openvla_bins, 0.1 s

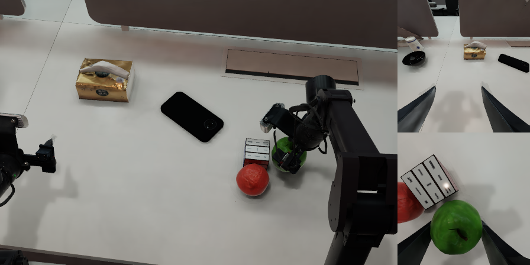R 216 48 1044, -20 40 89, 61 -67 43, 78. L -357 18 934, 10 -48 87, 99 10 -6, 88. Camera 960, 0 -54 -84

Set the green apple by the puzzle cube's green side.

128 129 130 128 128 128 112 128 128 128 128 128 128 255
